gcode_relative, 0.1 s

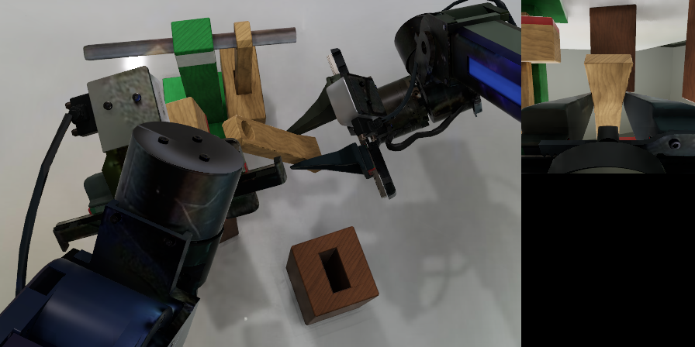R 435 -67 130, -13 96 -26, -99 -13 1, 31. L 386 47 292, 63 -11 -77, -5 98 -18, 44. Camera 216 11 802, 28 -5 -96, -18 -98 0

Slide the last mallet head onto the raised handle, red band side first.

T1 G91 G1 X0.0 Y0.0 Z0.0 A0.0 B0.0 C0.0 S0.0
T2 G91 G1 X9.5 Y-8.0 Z-0.5 A-0.3 B0.2 C0.8 S0.0
